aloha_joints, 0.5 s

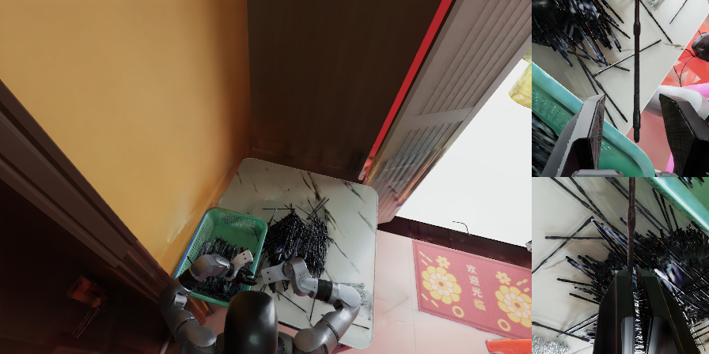R joints -65 -57 50 -39 -7 59 73, 266 -72 164, 27 28 -92, 89 29 35, 4. L joints -59 53 -31 -15 -75 76 -26, 239 19 162, -1 -72 -70, -86 -35 38, 37. Camera -56 -18 1102, 64 0 -77, 2 -100 1
[-1.035, 0.926, -0.539, -0.270, -1.313, 1.332, -0.446, 0.45, -1.142, -0.991, 0.870, -0.674, -0.120, 1.031, 1.266, 0.04]

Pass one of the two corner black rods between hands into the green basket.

[-1.079, 0.941, -0.605, -0.235, -1.328, 1.272, -0.467, 0.45, -1.177, -0.959, 0.897, -0.683, -0.142, 1.059, 1.261, 0.00]
